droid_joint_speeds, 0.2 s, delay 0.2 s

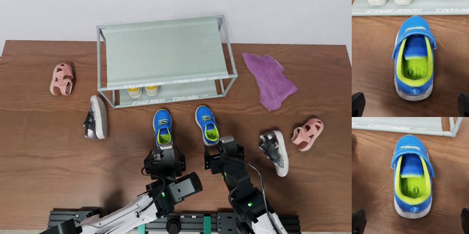R joints 27 52 16 -1 10 8, 265 -150 102, 79 19 -59, 24 -97 1, 88. L joints -66 88 44 -25 -50 -62, 241 40 97, 80 12 -59, 13 -99 -2, 87. Camera 150 6 848, 28 -1 -96, 2 -100 1

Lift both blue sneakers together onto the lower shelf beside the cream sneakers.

[-0.13, 0.47, -0.29, 0.77, -0.11, -0.11, 0.02, 0.08, 0.14, -0.16, 0.23, -0.13, 0.15, 0.04]
